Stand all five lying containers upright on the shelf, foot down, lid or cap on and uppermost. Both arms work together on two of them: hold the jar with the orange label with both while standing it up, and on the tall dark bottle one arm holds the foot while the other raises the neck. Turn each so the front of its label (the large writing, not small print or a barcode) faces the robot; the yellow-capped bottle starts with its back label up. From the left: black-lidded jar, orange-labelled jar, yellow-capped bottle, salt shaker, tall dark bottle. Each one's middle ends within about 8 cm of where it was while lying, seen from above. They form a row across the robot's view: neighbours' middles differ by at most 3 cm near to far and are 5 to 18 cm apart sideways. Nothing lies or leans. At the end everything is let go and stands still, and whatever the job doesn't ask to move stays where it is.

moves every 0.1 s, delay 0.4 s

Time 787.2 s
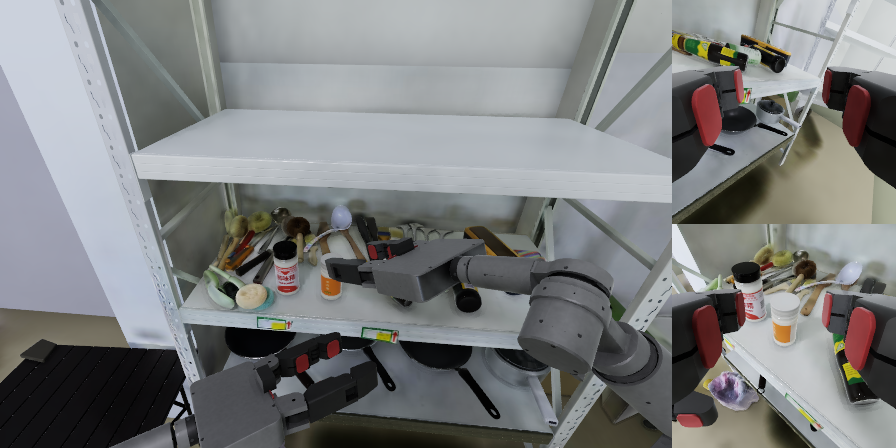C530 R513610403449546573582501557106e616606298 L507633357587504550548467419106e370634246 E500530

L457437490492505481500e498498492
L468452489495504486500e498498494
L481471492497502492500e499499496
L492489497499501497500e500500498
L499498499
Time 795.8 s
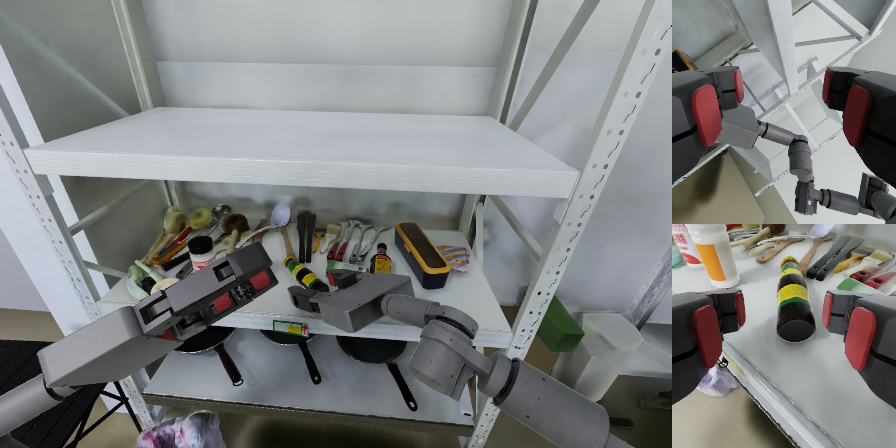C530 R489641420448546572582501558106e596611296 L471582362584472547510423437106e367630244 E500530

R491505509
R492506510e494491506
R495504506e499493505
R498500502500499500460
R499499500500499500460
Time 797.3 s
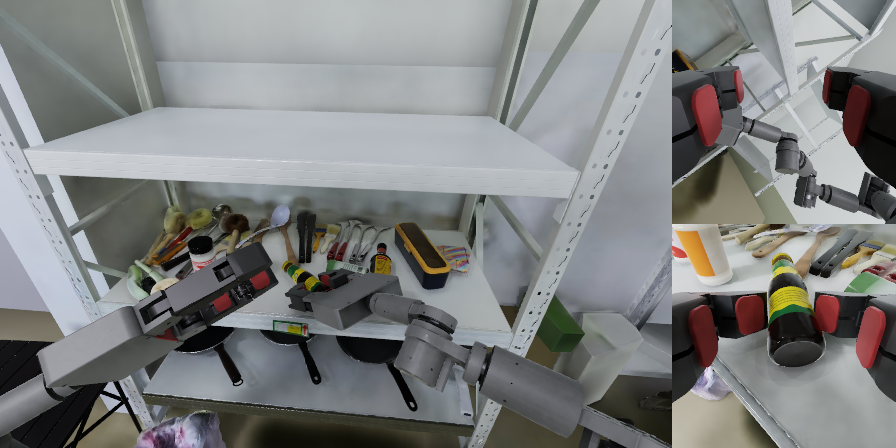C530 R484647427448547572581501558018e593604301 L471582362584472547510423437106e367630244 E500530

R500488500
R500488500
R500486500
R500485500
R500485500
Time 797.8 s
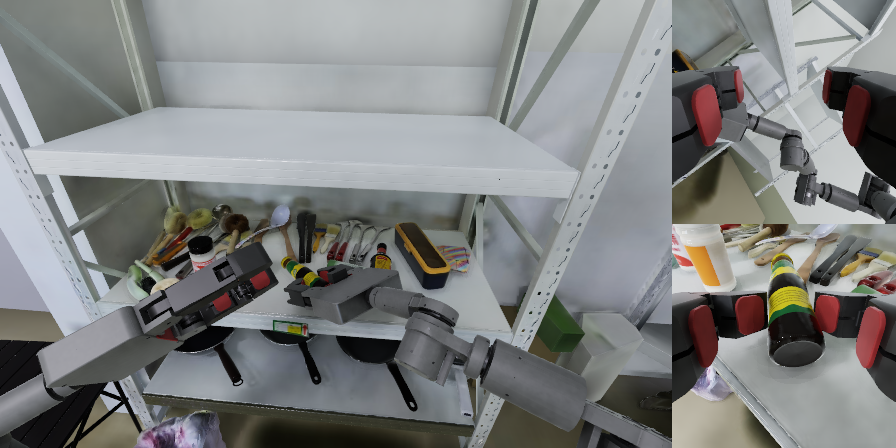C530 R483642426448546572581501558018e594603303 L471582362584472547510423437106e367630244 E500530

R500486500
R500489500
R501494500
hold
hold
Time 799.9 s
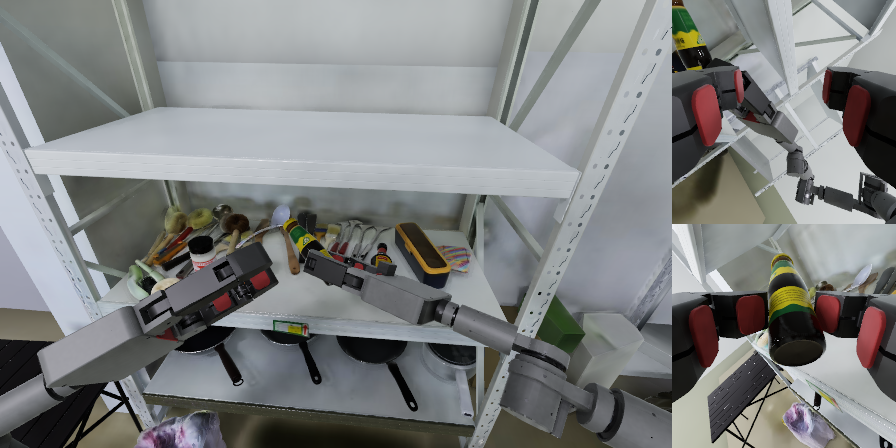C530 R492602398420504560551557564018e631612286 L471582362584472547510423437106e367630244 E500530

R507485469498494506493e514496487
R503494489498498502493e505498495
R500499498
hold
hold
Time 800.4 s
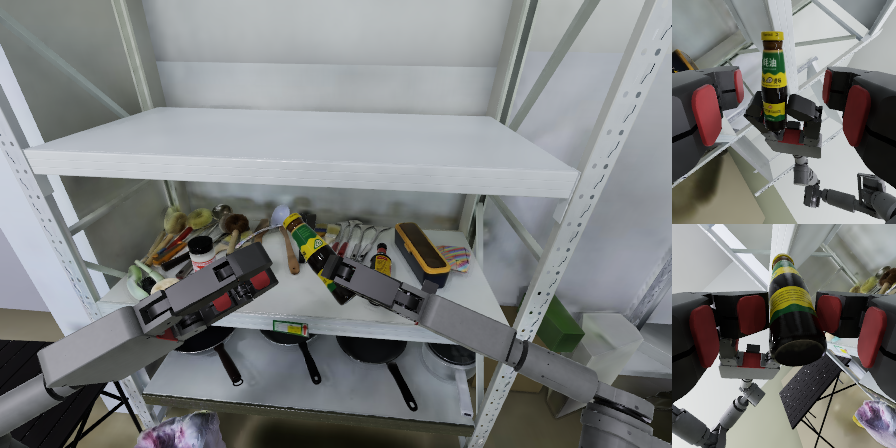C530 R499584365411485544520573565018e649611272 L471582362584472547510423437106e367630244 E500530

hold
R496501498499499501494 L505501503501501499500
R492501495498497502494 L510501507503502498500
R490502494497496503494 L511501509503503498500
R490502494497497503494 L511500508503504497500
R492501495498498502494 L509500506502503498500
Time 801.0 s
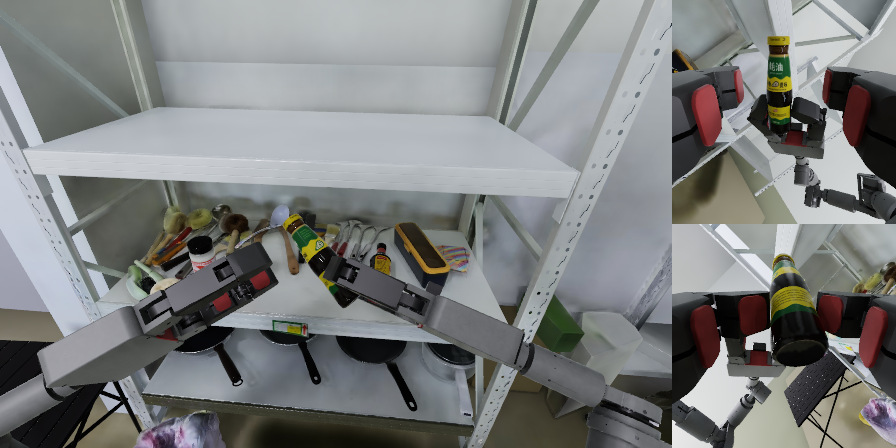C530 R499583363411485543519574565017e650610271 L471582362584472547510423437106e367630244 E500530

R492501495 L508496504
R491502495 L509494503
R491502495 L509495503
R492502495 L507496503
R493501496 L506496503
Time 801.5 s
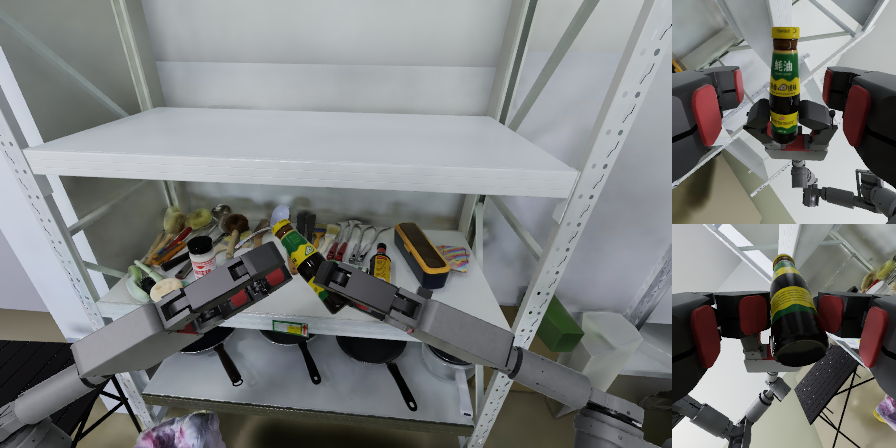C530 R494584361410483540512577562017e647612272 L477583366585467542504426433106e373632252 E500530

R493501496 L506496503
R496500498 L503498502500500500460
L501499501500500500460
L500500500500500500460
L500500500500500500460
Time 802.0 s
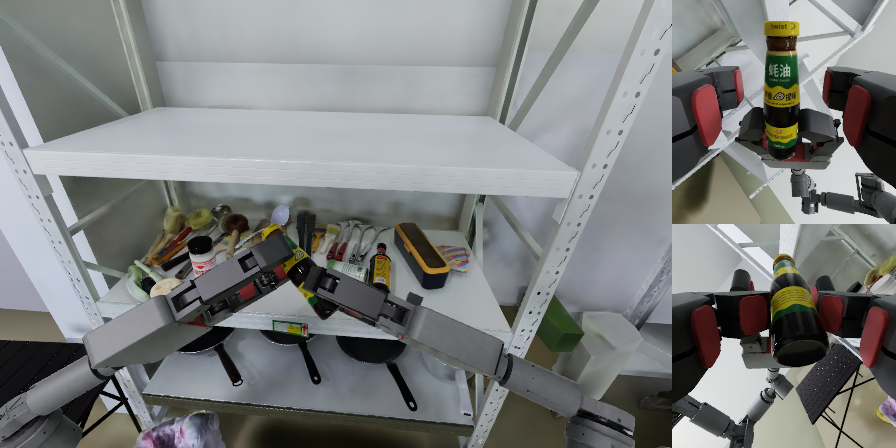C530 R490585359410483540512578562017e644614272 L481580367585467541504426433106e374632255 E500530

L500500500500500500468
L500500500500500500484
L500500500500500500489
L500500500500500500490
L500500500500500500490
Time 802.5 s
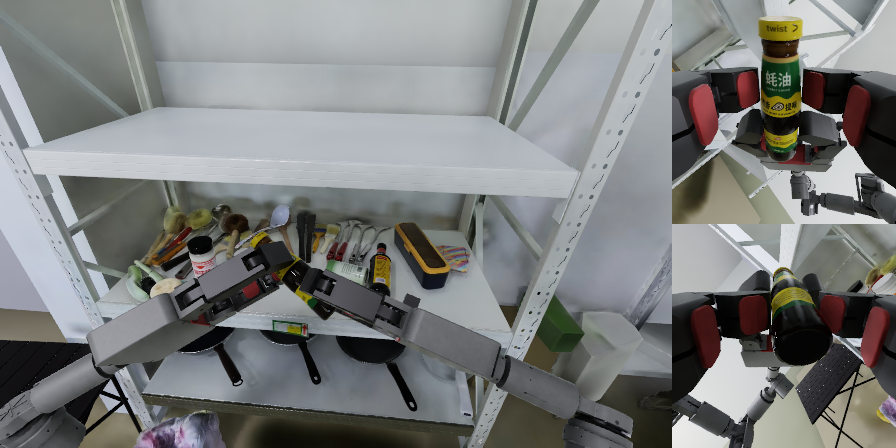C530 R489585358410483539512577562017e643615272 L482580367585467541504426433026e374632255 E500530

R500500500500500500540
R500501500500500500540
R500500500500500500540
R500500500500500500540 L500500500500500500493
R500500500499500500540 L500500500500500500495
R500501500500500500524
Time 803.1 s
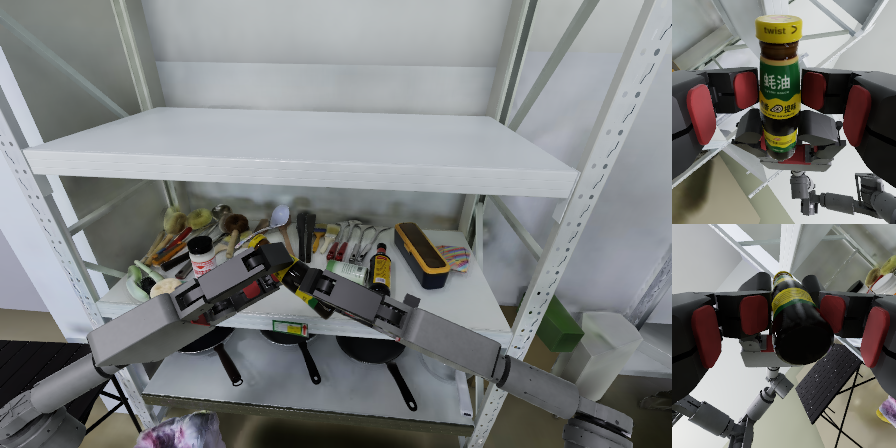C530 R489585358410483539512577562017e643615272 L482580367585467541503426433023e374632256 E500530

R500501500500500500512
hold
hold
hold
hold
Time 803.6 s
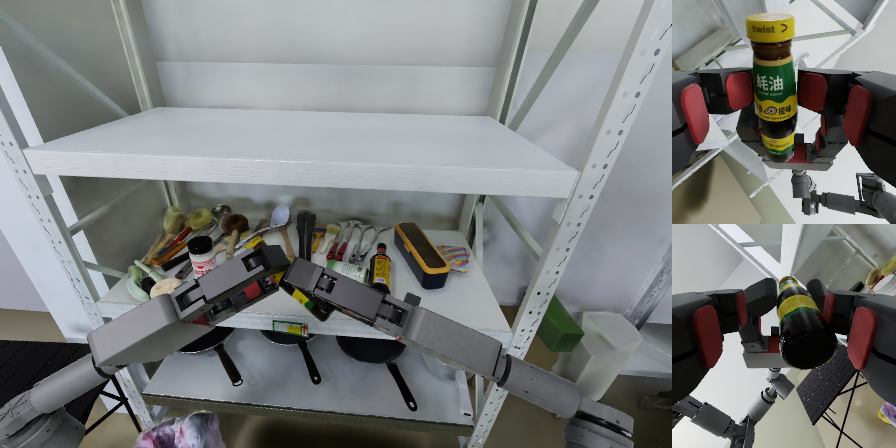C530 R490584358410482539512577562104e644615272 L482580367585467541504426433013e374632255 E500530

R503501499 L497499501
R505501498 L495499502
R505500498 L495499502
R505501498 L496499502
R504501498 L496499502
R504501498 L496499501
R504500498 L496498501
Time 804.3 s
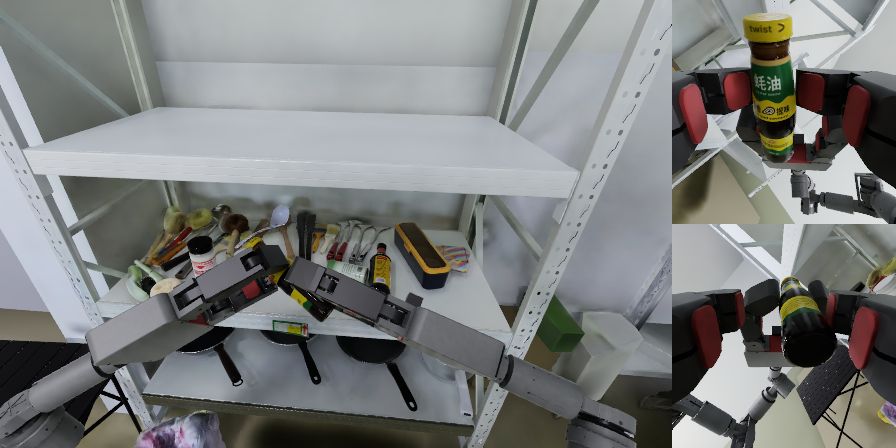C530 R490584357410482539512577562106e644615271 L481580367585467541503425433012e374632256 E500530

R504500498 L496499502
R503501498 L496499502
R503501498 L496499502
R504501498 L496499501
R504500499 L496499501
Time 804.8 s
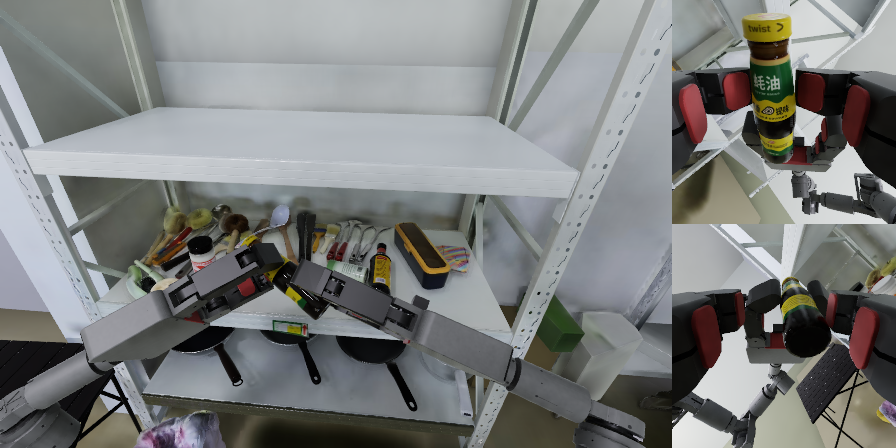C530 R493584356410482539512577563106e646614270 L479580368585467541504425433012e372632256 E500530

R504500499 L496499502
R504501498 L497498502
R503501498 L498498501
hold
hold
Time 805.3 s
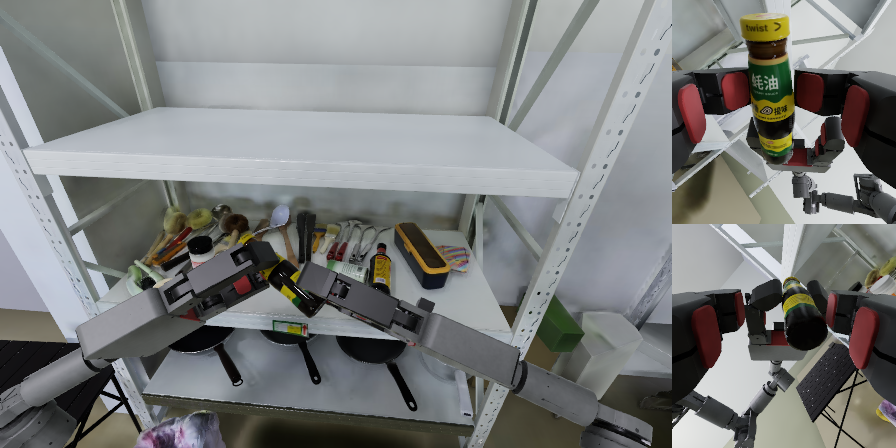C530 R494585356410482539512577563106e648613268 L477579369585467541504425433011e371631257 E500530

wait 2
R499499503502501500500e498501501
R497496509505504499500e490508500
R498492520510508497500e481517495
R501490532513513495500e470526491
R509490544515519494500e461530486
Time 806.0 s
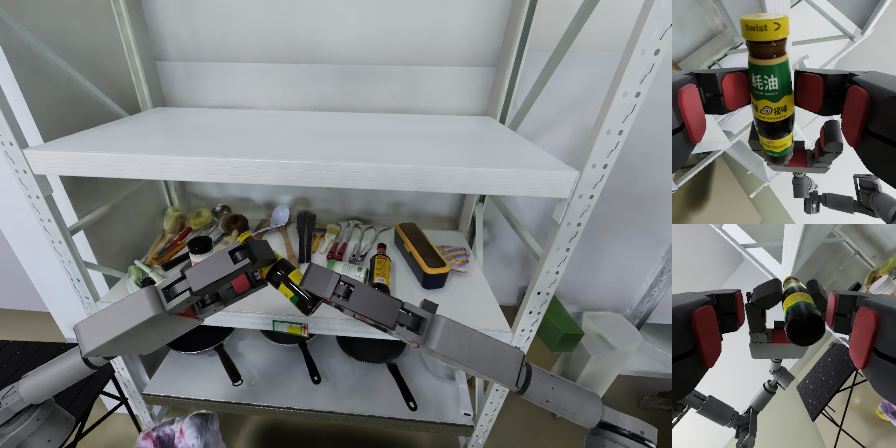C530 R496585355410482539512577563106e647614267 L476579370585467541504426433011e371631258 E500530

R522496557514524492500e454532480
R538507567511528490500e448530475
R555523571507531488500e443528468
R569545568500531486500e439523463
R579567558493531484500e440516462
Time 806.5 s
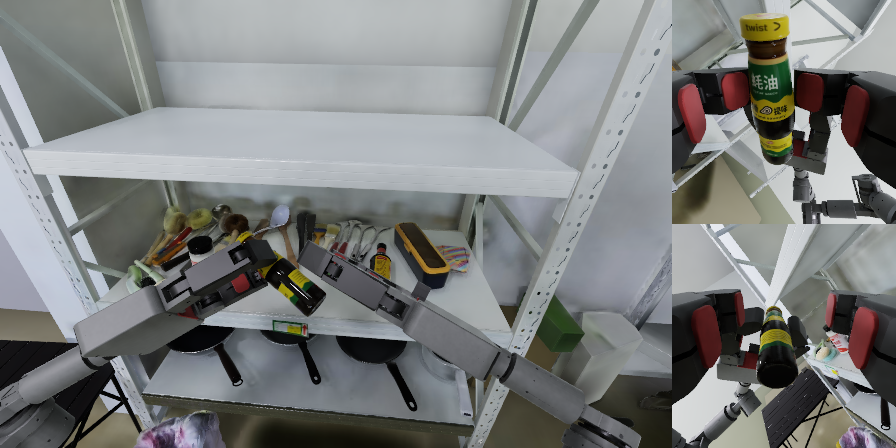C530 R498580371419479555533560572106e634624263 L476579370585467541504426433011e371631258 E500530

R581583541488528484500e444508463
R576590523486523484500e449503465
R564587508485518486500e457498471
R547572497487513490500e468497478
R528545495491507494500e481497487
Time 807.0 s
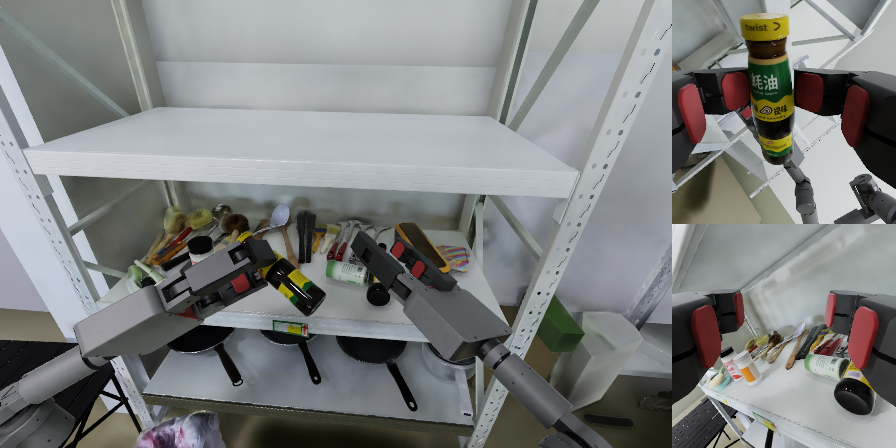C530 R531600404455493589580542543106e606636247 L476579370585467541504426433011e371631258 E500530

R510517497496502498500e492499496
R501504499
hold
hold
hold
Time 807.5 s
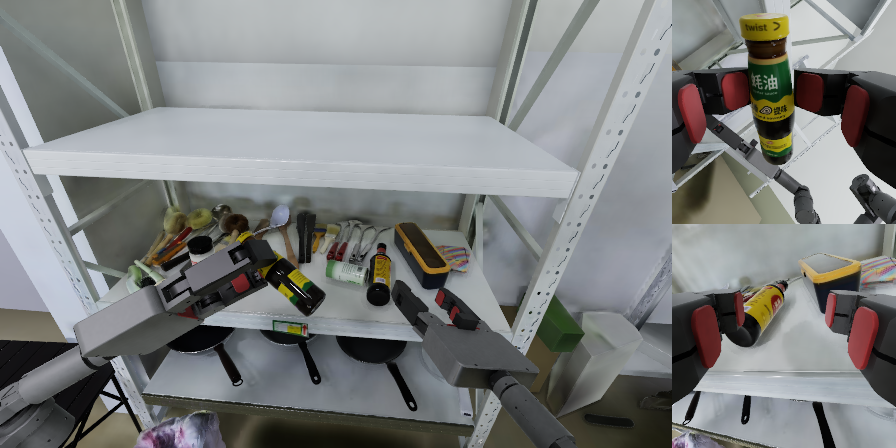C530 R557636407480520596594531514106e589636235 L476579370585467541504426433011e371631258 E500530

L500501502501499500497e501501499
L503503508501497501497e502501501
L506506516501495503497e503500504
L509510525502494504497e504500508
L512513531503492505497e505500511
L514515536504490507497e506500512
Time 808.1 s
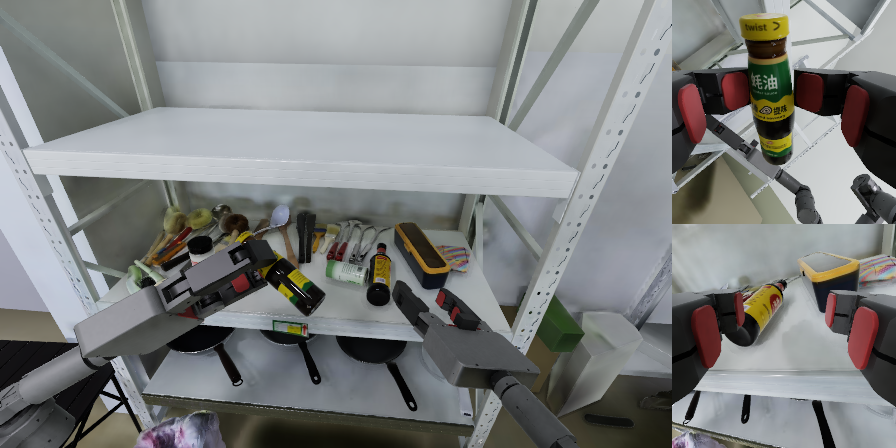C530 R557636407480520596594531513106e588636235 L476579371585467542505426433011e371631258 E500530

L515518540504488509497e507499514
L516521542505487511497e508499515
L517522542506487513497e509498517
L517523541506486514497e510498518
L515523539507486516497e510497518
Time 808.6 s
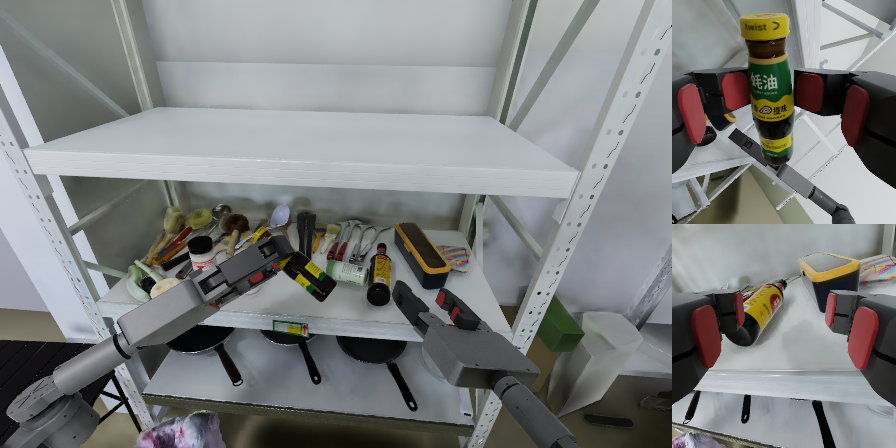C530 R557636407480520596594531513106e588636235 L481586386581473552522431431011e374631262 E500530

L514523536508486518497e511496519
L512520533509486519497e512496519
L509518530509486519497e512495519
L506514526509487520497e512495518
L503510522510487520497e512494518
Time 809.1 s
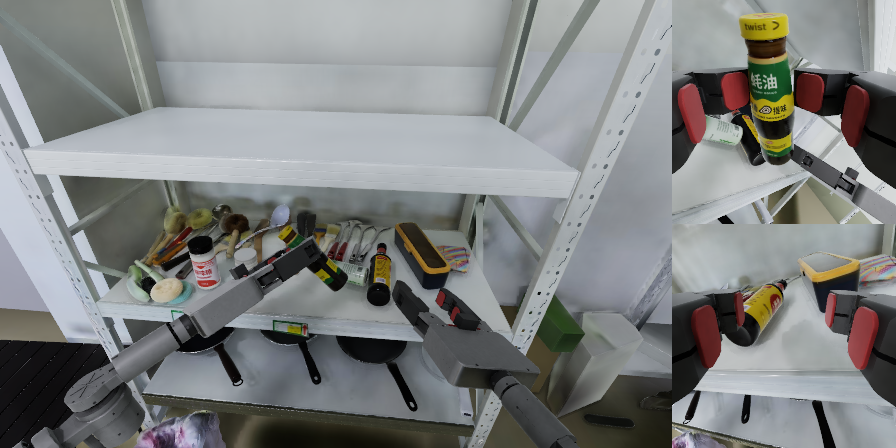C530 R557636407480520596594531513106e588636235 L491598406571486569554448433011e379630271 E500530

L501508518509488519497e512494517
L498502514510488520497e511494515
L496498511509489518497e511494515
L495496508509490516497e510494513
L494494506508491515497e509494511
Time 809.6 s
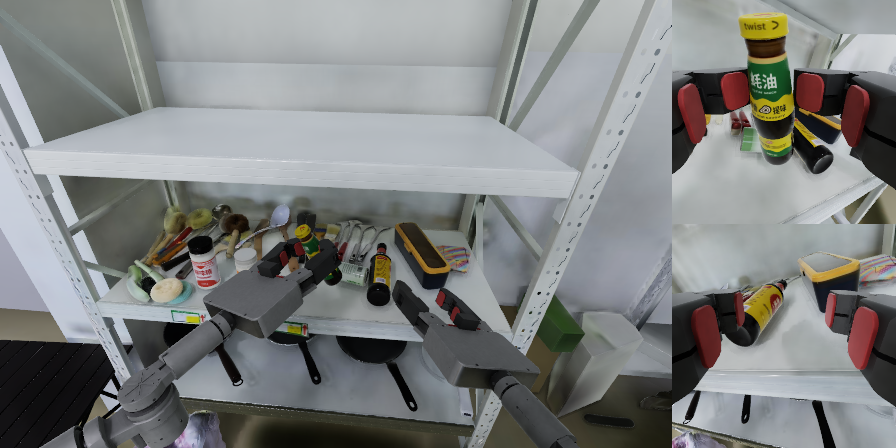C530 R557636407480520596594531513106e588636235 L494607420556496582581482444011e385627280 E500530

L494492504507492513497e508495509
L495492502506494510497e506496507
L496494501504496508497e504497505
L497496500503498505497e502498503
L499498500e501499501
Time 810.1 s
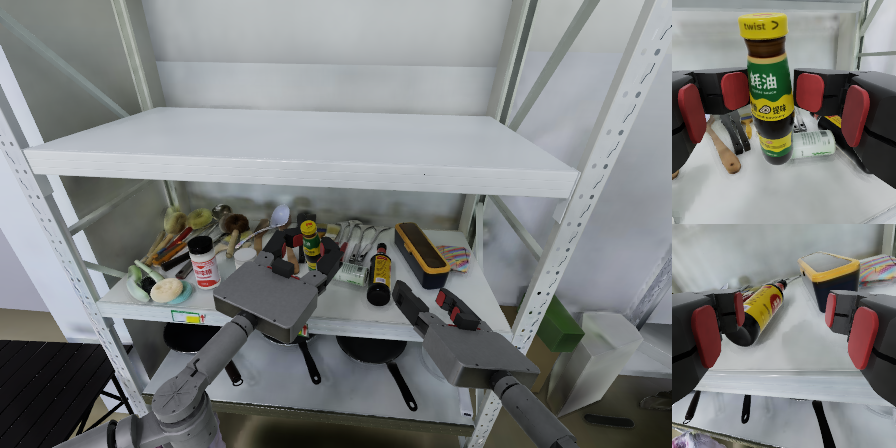C530 R557636407480520596594531513106e588636235 L493606424542498591590516459012e390624287 E500530

hold
hold
hold
hold
L496500504499498500497e505500502
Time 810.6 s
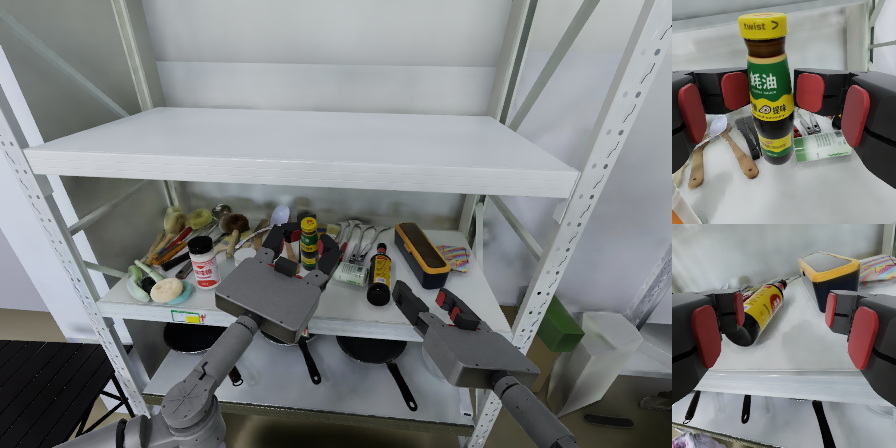C530 R557636407480520596594531513106e588636235 L491605425538496593590525464012e392623289 E500530

L487502515496492497497e517498505
L478506525493486494497e532495509
L472512527490482493497e543492511
L472519521487481493497e549488511
L477524510485481494497e550484510
L484526500485484496497e546482508
L490522494488488497497e536484505
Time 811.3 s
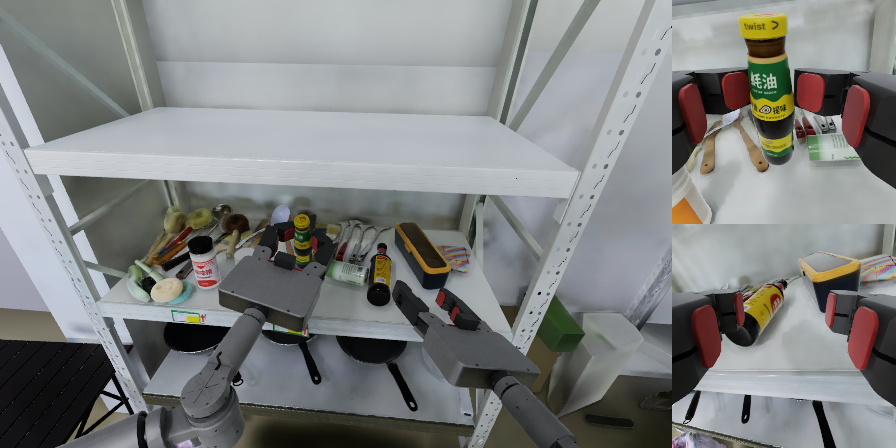C530 R557636407480520596594531513106e588636235 L484607432524502597595519476012e400622291 E500530

L496514493492493498497e522489503
L499504496497497500497e509495501
hold
hold
hold
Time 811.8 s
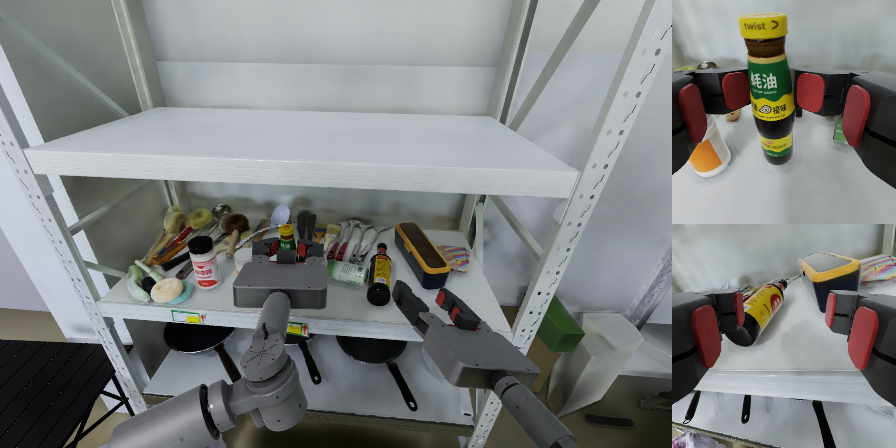C530 R557636407480520596594531513106e588636235 L474619435497524597600509501012e421615295 E500530

hold
L500505502500499500497e503497502
L498513506500495500497e510490505
L494516508501492500497e516484508
L494510506501493500497e513486507
L497502503501497500497e507493503
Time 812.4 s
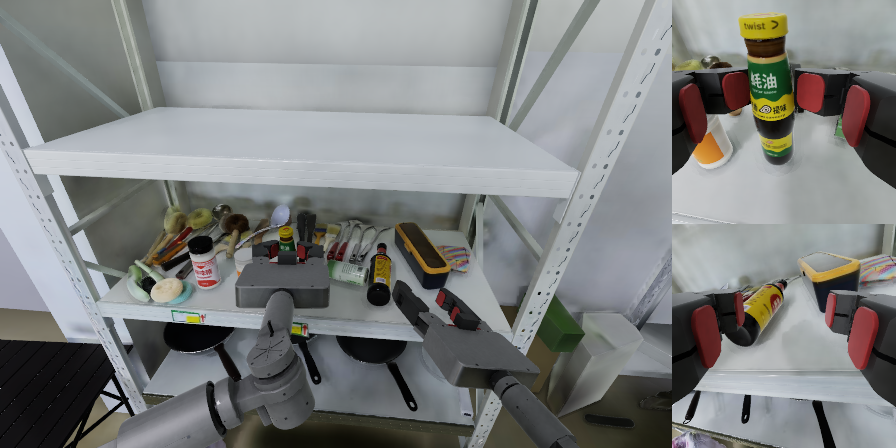C530 R557636407480520596594531513106e588636235 L473620434495526597600509503012e424613296 E500530

hold
hold
hold
hold
L499501500500500500540
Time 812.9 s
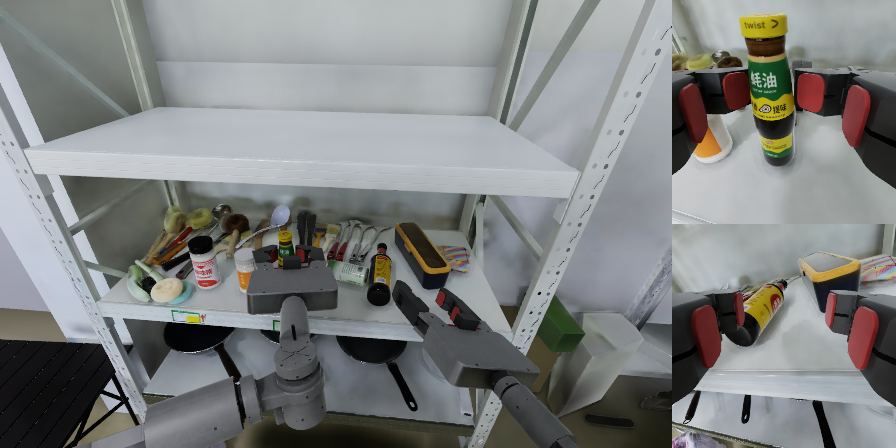C530 R557636407480520596594531513106e588636235 L472624437486524596599509512012e428609298 E500530

L500500500500500500540
L500500499500500500540
L500501499500500500540
L500501500500500501540
L500500500500500500527
L500500500500500500526
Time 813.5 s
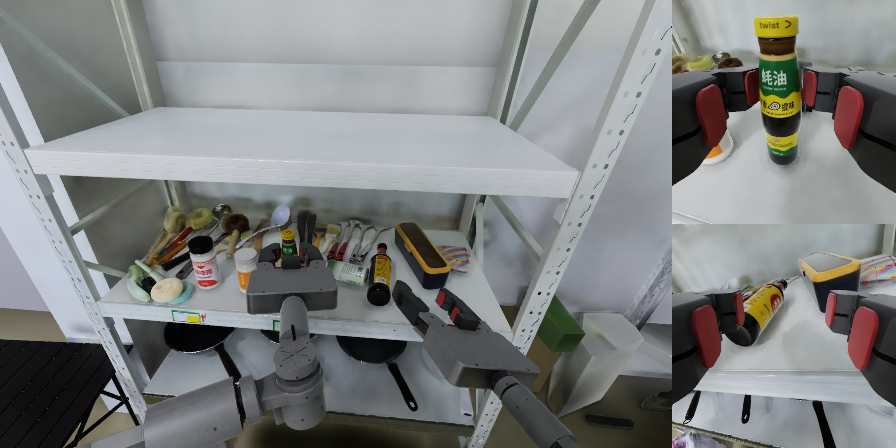C530 R557636407480520596594531513106e588636235 L472624437486524596599509512051e428609298 E500530

L500500500500500500510
hold
hold
hold
hold
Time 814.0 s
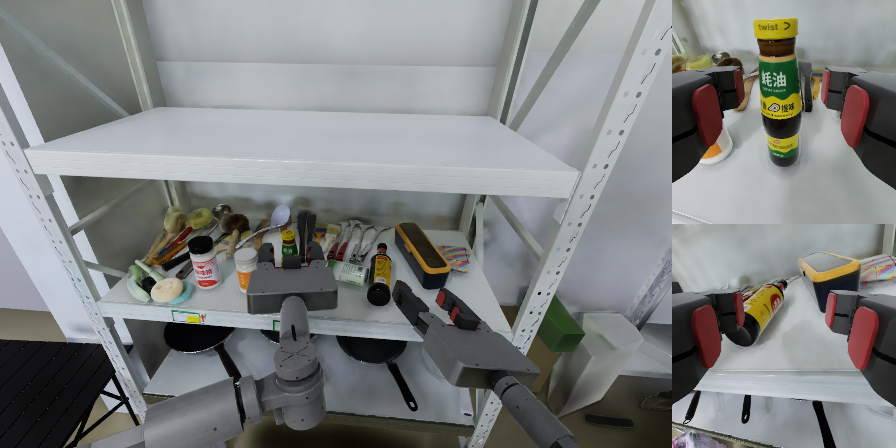C530 R557636407480520596594531513106e588636235 L472624437486524596599509512106e428609297 E500530

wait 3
L503498489e502504495
L508495463e503515485
L509495443e503522476
L505499451e503519479
L500501477e502508490
L499501495
hold
hold
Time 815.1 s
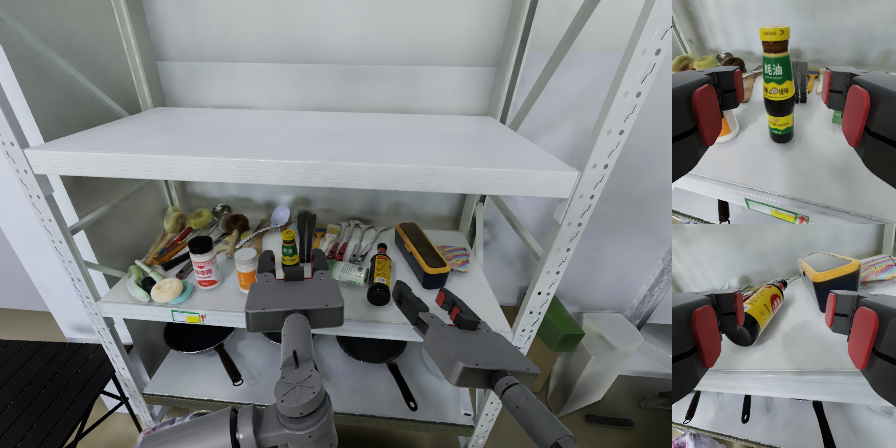C530 R557636407480520596594531513106e588636235 L475621422487523596599509511106e429614292 E500530

hold
L498502501e497501500
L490509501499502500500e486508498
L481516500498504499500e471516494
L473519499498505499500e460521491
L467518497498506499500e452521488
L465510494499507499500e447519485
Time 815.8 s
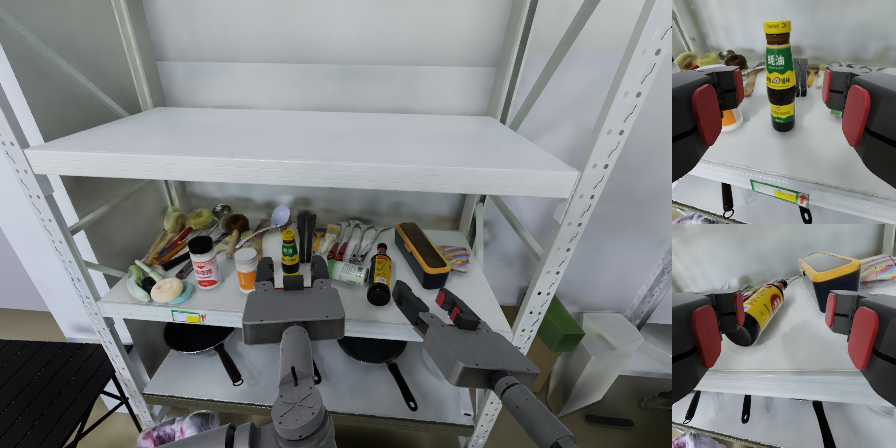C530 R557636407480520596594531513106e588636235 L475622418487524596599509511106e427618289 E500530

L467503492500507499500e447515483
L471496491501507500500e453511484
L478492491502506500500e462506486
L487495494501503500500e477503491
L495499497e492501497
